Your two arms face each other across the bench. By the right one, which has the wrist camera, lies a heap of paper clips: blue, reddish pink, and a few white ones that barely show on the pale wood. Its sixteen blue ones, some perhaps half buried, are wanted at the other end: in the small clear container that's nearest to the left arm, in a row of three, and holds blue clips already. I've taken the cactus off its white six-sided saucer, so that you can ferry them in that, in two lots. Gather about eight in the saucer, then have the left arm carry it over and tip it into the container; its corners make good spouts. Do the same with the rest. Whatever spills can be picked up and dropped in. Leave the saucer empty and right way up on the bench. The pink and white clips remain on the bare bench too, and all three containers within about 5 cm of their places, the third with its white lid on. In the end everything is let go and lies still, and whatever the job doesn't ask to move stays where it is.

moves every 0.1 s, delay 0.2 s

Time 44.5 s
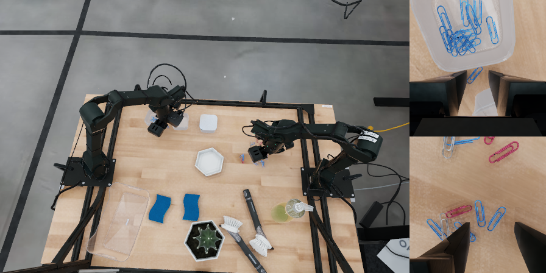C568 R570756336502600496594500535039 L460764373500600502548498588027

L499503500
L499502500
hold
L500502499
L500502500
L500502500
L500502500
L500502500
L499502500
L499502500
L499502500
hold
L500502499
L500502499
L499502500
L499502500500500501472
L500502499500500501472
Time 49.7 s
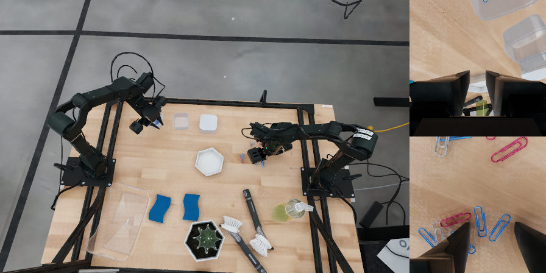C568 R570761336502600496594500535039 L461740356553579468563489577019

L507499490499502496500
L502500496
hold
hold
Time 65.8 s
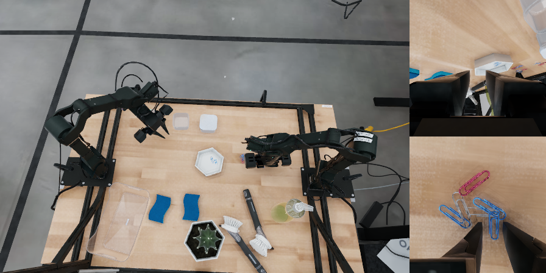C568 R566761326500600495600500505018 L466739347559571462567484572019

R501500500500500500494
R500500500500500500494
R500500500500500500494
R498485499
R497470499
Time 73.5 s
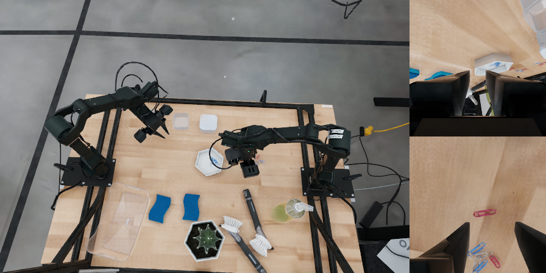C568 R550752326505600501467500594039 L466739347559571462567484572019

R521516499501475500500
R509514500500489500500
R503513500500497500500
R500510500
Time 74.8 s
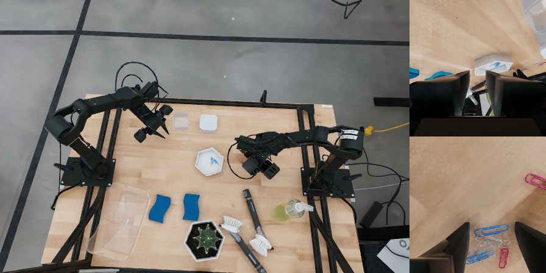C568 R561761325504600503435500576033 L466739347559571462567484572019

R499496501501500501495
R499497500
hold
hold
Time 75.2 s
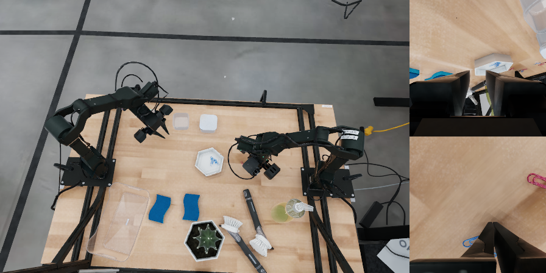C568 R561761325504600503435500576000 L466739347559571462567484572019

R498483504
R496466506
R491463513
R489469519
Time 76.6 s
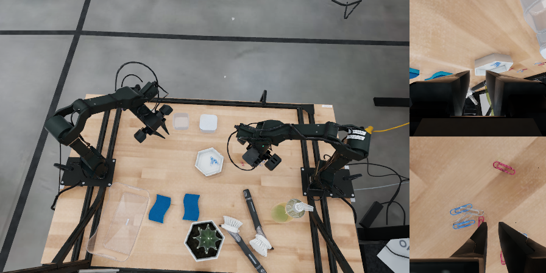C568 R560749330504600503428500570020 L466739347559571462567484572019

R509520492500487500500
R502516497500496500500
R499510500
R500507500
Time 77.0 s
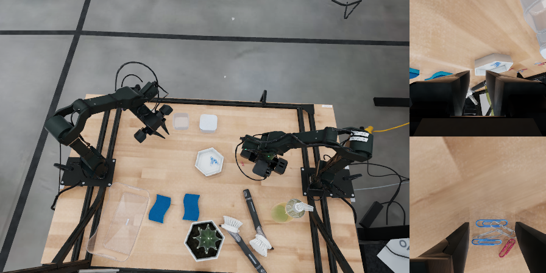C568 R566759325503600504412501548040 L466739347559571462567484572019

R499503500
hold
hold
hold
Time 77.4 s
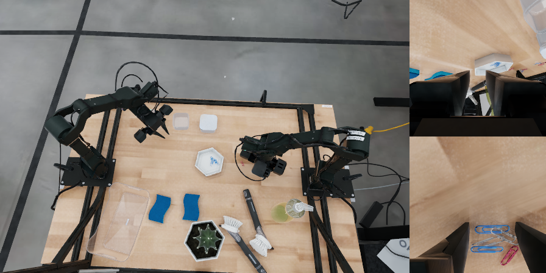C568 R566761325503600504413501549040 L466739347559571462567484572019

hold
R500501500500499500461
R500501500500499500461
R501501500500500500471
R500498500501499501471
R501499499501499500471
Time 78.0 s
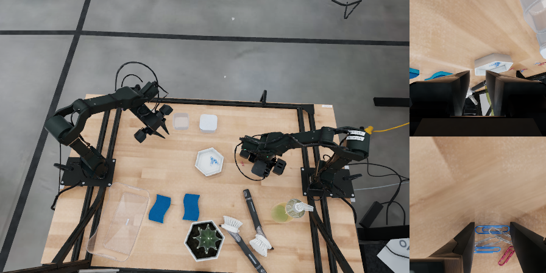C568 R565761325502600504413500549030 L466739347559571462567484572019

R498495494
R495491489
R492480489
R490472492
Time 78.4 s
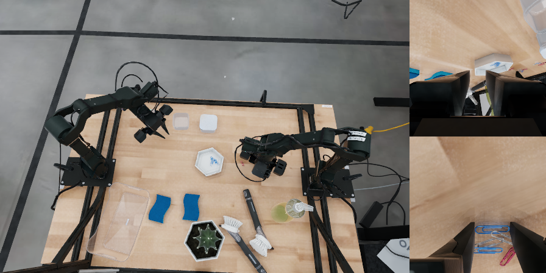C568 R565760324502600505412500548030 L466739347559571462567484572019

R484469501
R479471508
R485483507
R495495502
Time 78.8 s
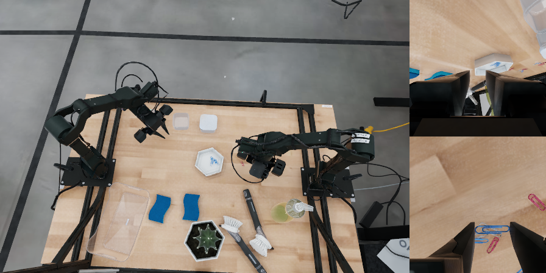C568 R559748323502600505412500548030 L466739347559571462567484572019

hold
hold
hold
R488500501499506500490
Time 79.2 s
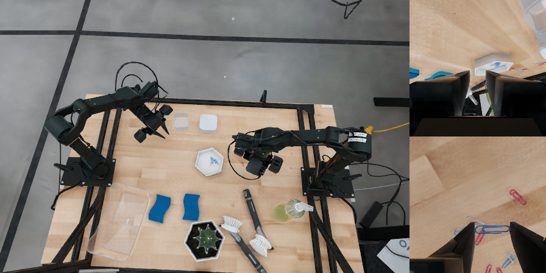C568 R558747324503600505412500548030 L466739347559571462567484572019

R476500501499512500490
R458500502499520501490
R448502501499524501490
R443502502499527500490
R443501502499527500490
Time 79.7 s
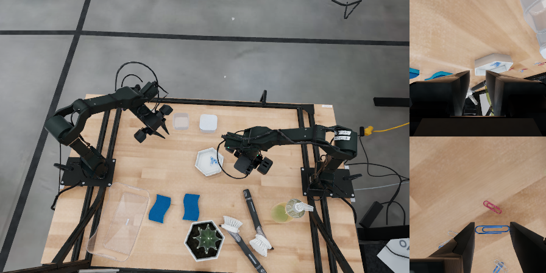C568 R542748325503600503426500568030 L466739347559571462567484572019

R447509502499526500490
R450516502499525501490
R465518501500517500490
R479514500500510500490
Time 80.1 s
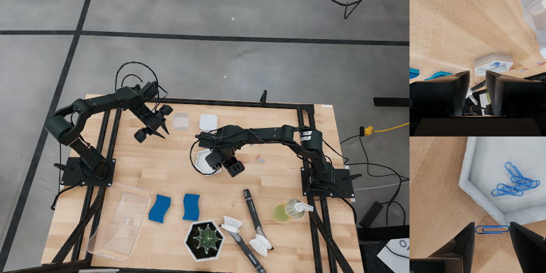C568 R523751326505600502452501588030 L466739347559571462567484572019

R492508500500503500490
R497502500
hold
hold
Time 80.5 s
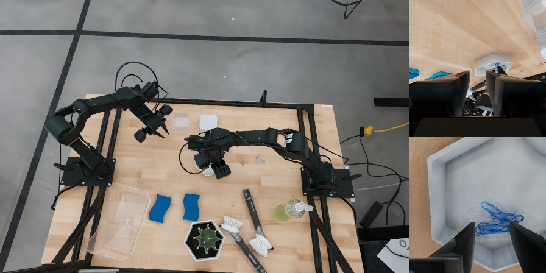C568 R515756326505600501464501593030 L466739347559571462567484572019

hold
R508490500500501500514
R516480501500502500505
R536484503500509500500
R552492504500516500500
R558500505500519501500
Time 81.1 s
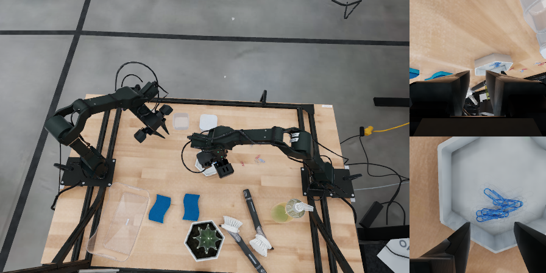C568 R522750326505600501467501594035 L466739347559571462567484572019

R559502505499519501500
R560505504499518501500
R560504505500518501500
R557509504500518500500
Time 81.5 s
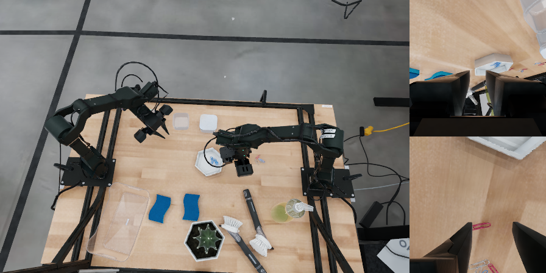C568 R543750327505600500490500600035 L466739347559571462567484572019

R554514504500518500500
R538514503500513500500
R524512502500508500500
R509506501500503501500
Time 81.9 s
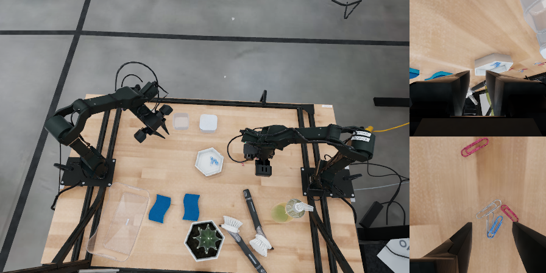C568 R564754328505600499515500599035 L466739347559571462567484572019

R503502501
hold
hold
hold
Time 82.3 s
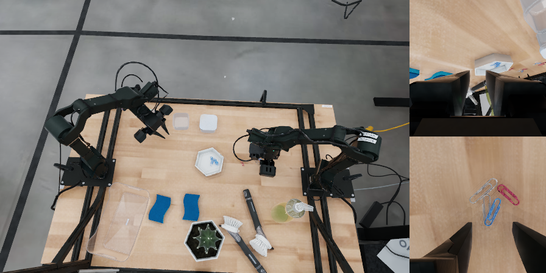C568 R568756328505600499519500598035 L466739347559571462567484572019

hold
R498501500500509500483
R498503500500517500483
R497505501500526500490
R498506501499530500500
R499506500499519501500
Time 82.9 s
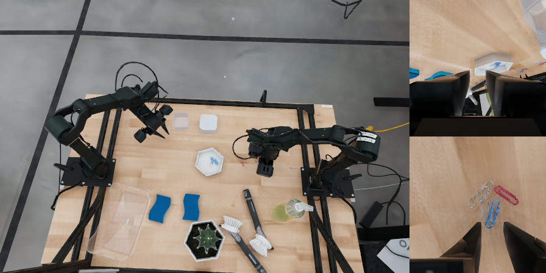C568 R567757328504600498538500592018 L466739347559571462567484572019

R500506500500506500500
R500506500
R500506500
R500504500
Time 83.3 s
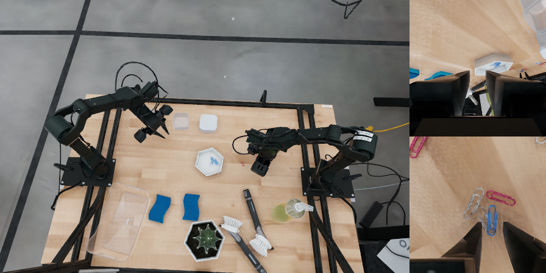C568 R567759329504600497553500585018 L466739347559571462567484572019

hold
hold
hold
R501501500500501500482
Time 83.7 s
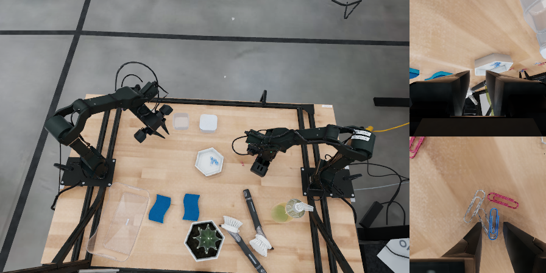C568 R567760329504600497553500585018 L466739347559571462567484572019

R500500500500501500482
R500500500500500500494
hold
hold
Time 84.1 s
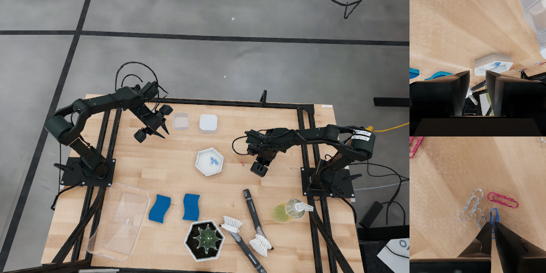C568 R567760329504600497554500584003 L466739347559571462567484572019

hold
R498484497
R496467494
R490462488
R486468484
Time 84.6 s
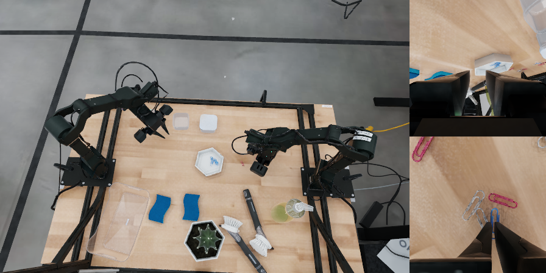C568 R566754328504600497554500584003 L466739347559571462567484572019

R489483490
R496494497
hold
hold
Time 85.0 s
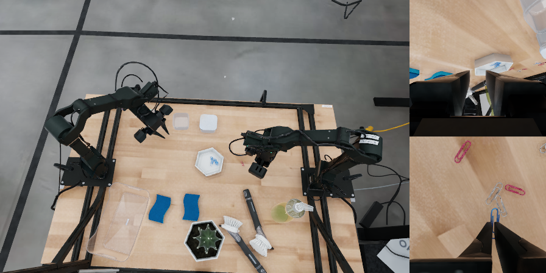C568 R562746324504600498554500584003 L466739347559571462567484572019

hold
R488500501500498501499
R476501502499496500499
R458501504500493500499
R447501504500491500499
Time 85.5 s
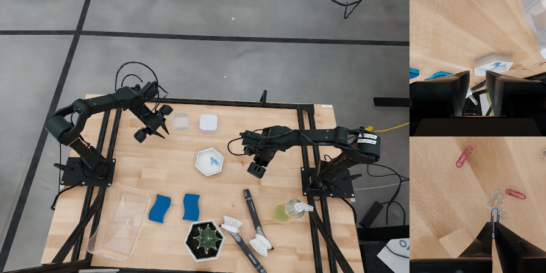C568 R558747325504600498552500585002 L466739347559571462567484572019

R443501504500490500499
R444501504500490500499
R443502504500490500499
R443502504500490500499
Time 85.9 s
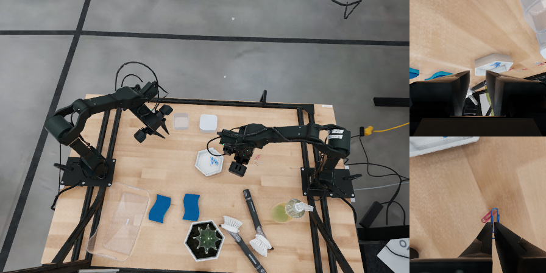C568 R539748327505600498542500591002 L466739347559571462567484572019

R447509504500491500499
R450517504500491500499
R466518502500494500499
R479514501500497500499
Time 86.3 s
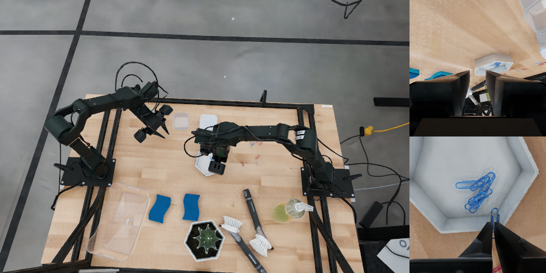C568 R517751329505600498529500596002 L466739347559571462567484572019

R492507501
R497502501
hold
hold
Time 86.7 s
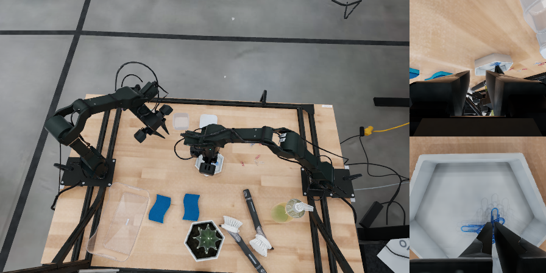C568 R510756329506600499525500597002 L466739347559571462567484572019

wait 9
R508489503500499500540
R517478507500498500540
R539483517500494500530
R555495525500490499510
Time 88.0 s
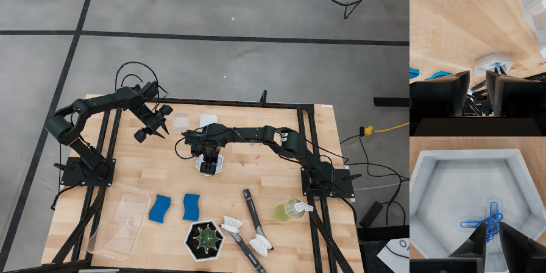C568 R513752330505600499524500597031 L466739347559571462567484572019

R561502528501488500500
R562504528501488500500
R561510527501488500500
R560516527501488499500
